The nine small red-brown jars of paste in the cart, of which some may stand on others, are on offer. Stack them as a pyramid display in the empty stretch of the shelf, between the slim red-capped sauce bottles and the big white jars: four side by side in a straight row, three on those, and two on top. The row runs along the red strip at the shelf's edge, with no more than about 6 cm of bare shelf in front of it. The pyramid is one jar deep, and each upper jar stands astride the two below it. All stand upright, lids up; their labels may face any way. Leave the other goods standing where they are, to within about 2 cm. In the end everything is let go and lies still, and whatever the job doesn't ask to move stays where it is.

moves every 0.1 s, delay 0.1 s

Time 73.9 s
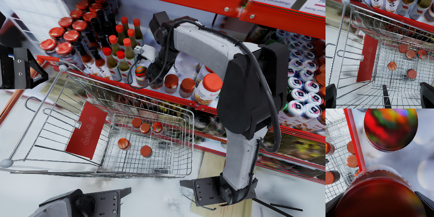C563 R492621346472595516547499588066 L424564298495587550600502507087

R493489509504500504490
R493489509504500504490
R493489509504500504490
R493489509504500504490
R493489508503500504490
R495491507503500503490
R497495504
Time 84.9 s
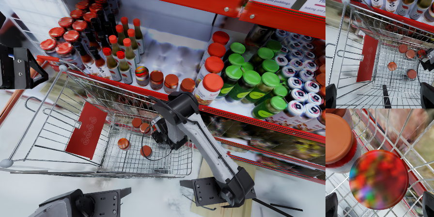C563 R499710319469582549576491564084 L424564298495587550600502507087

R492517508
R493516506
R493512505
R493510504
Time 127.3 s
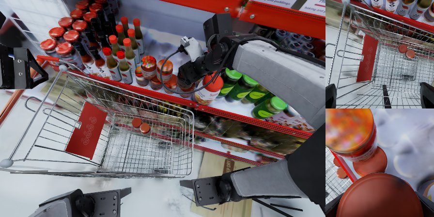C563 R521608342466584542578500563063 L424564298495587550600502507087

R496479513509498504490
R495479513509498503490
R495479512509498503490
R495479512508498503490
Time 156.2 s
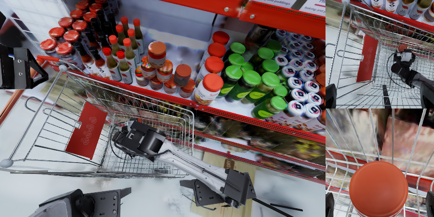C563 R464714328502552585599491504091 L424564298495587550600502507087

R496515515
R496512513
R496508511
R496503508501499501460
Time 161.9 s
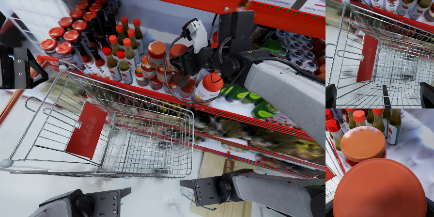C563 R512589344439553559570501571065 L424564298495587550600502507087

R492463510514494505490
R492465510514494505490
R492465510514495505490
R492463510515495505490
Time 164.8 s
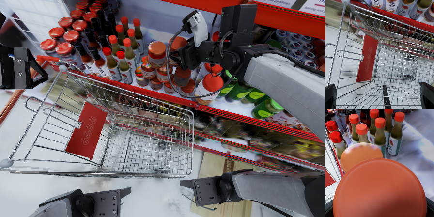C563 R510585347434547559566498575065 L424564298495587550600502507087

R503495501504502500490
R505507500501503499490
R506517501499504499490
R506527502497505499490
R505529503498505498490
R504528505499505499490
R501524506500504499490
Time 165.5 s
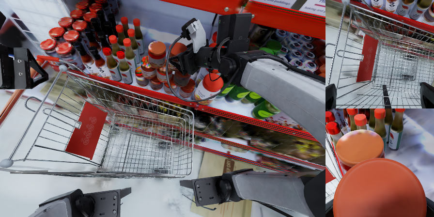C563 R511591347436550559567499574065 L424564298495587550600502507087

R499521506501503500490
R499516507501503500490
R498513506
R499511504
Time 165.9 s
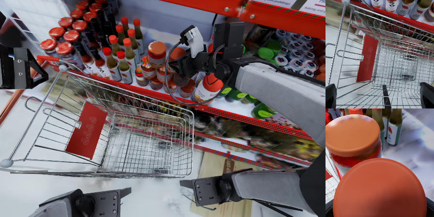C563 R511596348437550559568499573065 L424564298495587550600502507087

R499511501
R501511498498502499527
R503512496496502499527
R503512496496502499523
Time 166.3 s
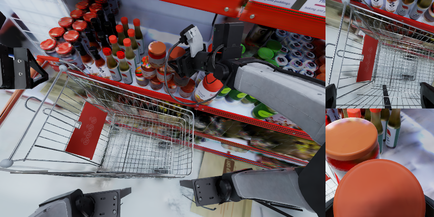C563 R511596349437549560568498573068 L424564298495587550600502507087

R503515494494502498500
R507511488493502498500
R512507483491502497500
R518499476491502497500
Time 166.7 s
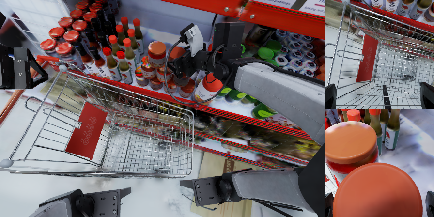C563 R511595349437548561568497573091 L424564298495587550600502507087

R521492470491503497500
R528492466490507496500
R530496462488510495500
R529504463487512494500
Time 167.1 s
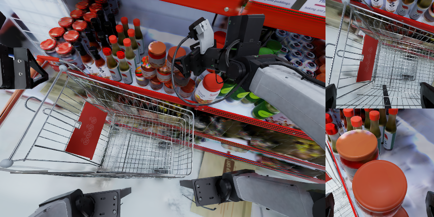C563 R516586343438547563570496571091 L424564298495587550600502507087

R532509463484515493495
R535513462482518492495
R535516465481519493500
R538513466479521492500
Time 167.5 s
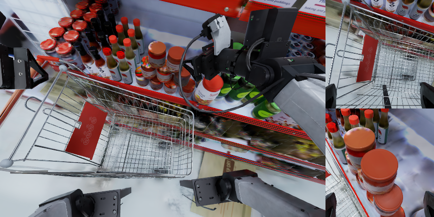C563 R523579334447552567576496564087 L424564298495587550600502507087

R541512467477522491500
R535516473479519492500
R537518471477519491500
R540519469475520491500
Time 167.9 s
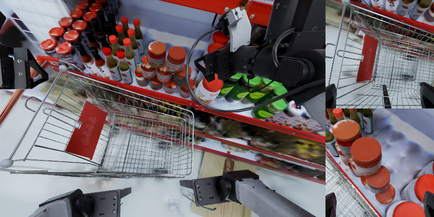C563 R531574328460560569585497552087 L424564298495587550600502507087

R545517469472522490500
R547519470469523490500
R544521470468522492500
R543519469469521493500
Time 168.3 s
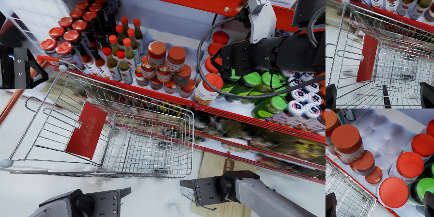C563 R541569325473568568592497539087 L424564298495587550600502507087

R538514468472519494500
R533510469475517495500
R526512472478514497500
R523514474480512497500
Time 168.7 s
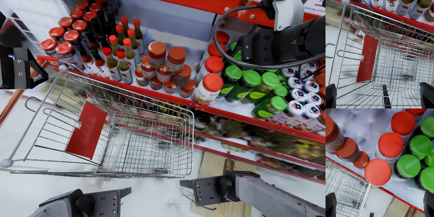C563 R552564322487579559597498523087 L424564298495587550600502507087

R517515477482509498500
R514513481485508499500
R510516483486506499500
R508519485487505499500
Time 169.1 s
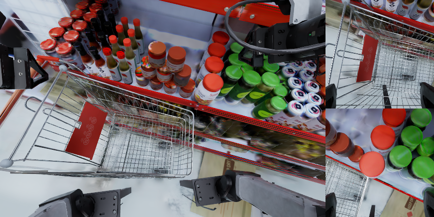C563 R555561319491582556598499517087 L424564298495587550600502507087

R506521486487504499500
R506521488488504498500
R506520488488504498500
R506519489489504498500
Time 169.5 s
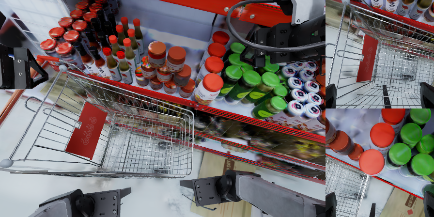C563 R556562318491583555599499517087 L424564298495587550600502507087

R506519489489504499500
R506519489489504499500
R506519489489504498500
R506519489489504498500
R506519489489504498500
R506519489489504498500
R506519489489504499500
R505517490490503499500
R503514492492502499500
R503511493494502499500
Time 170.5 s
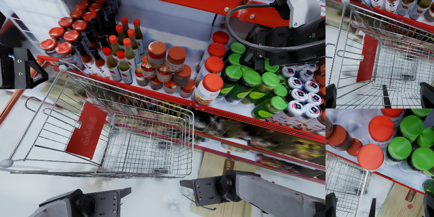C563 R556564317493586551599499515087 L424564298495587550600502507087

R502510494495502500500
R502510495495502500500
R502510495495501500500
R502510495495501500500
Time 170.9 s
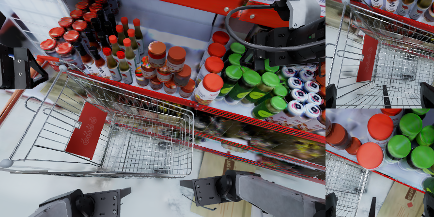C563 R557564317493586550599499515087 L424564298495587550600502507087

R502510495495501500500
R502510495495501500500
R502510495495501499500
R502510495495501499500
R502510495495501499500
R502510495495501500500
R502510495495501500500
R501509495495501500500
R501508496496501500500
R501508496496501500500
R501508497497501500500
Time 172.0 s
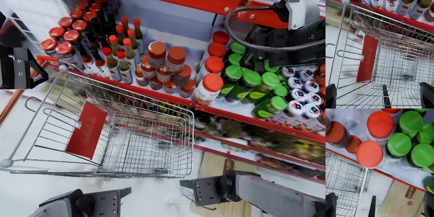C563 R557564316493587549599499514087 L424564298495587550600502507087

R501508497497501500500
R501507497497501500500
R501506497
R501505497
R501505497
R501505497
R501505497
R501505497
R501505497
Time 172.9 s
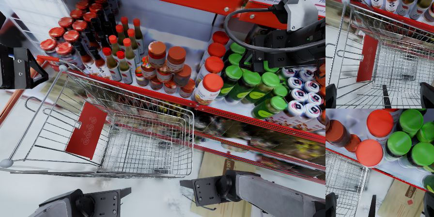C563 R557565316494587548599500514087 L424564298495587550600502507087

R500504497
R500502498
hold
hold
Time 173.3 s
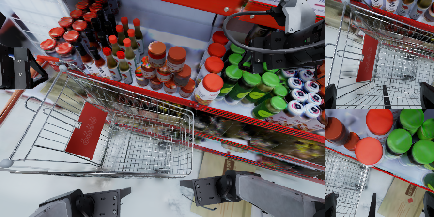C563 R557566316494588547599500513087 L424564298495587550600502507087

hold
hold
hold
hold
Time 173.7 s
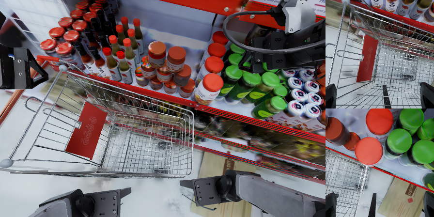C563 R557566316494588547599500513087 L424564298495587550600502507087

done
